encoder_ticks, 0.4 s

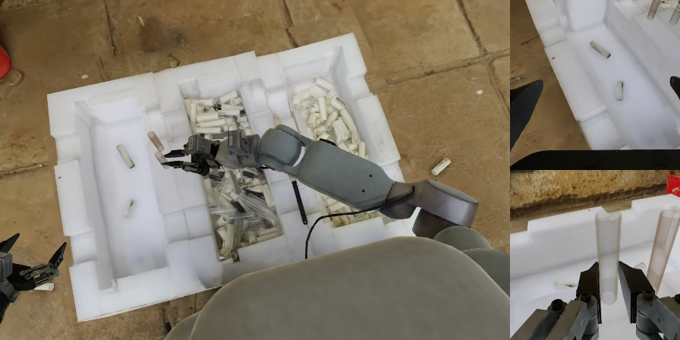R joints -38 68 -27 82 24 -7 -29, 438 186 264, 23 91 -34, 97 -25 -1, 17. L joints 110 -63 -85 -114 -20 25 62, 294 447 362, 73 -32 -61, -40 -92 1, 101. Camera 107 37 1185, 27 -6 -96, -23 -97 0
1619,2822,1737,2984,2318,1970,1723,17,3300,1332,1078,754,1826,2337,2749,101

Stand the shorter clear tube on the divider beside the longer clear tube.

1638,2858,1734,2915,2312,1992,1715,0,3300,1332,1078,754,1826,2337,2749,101
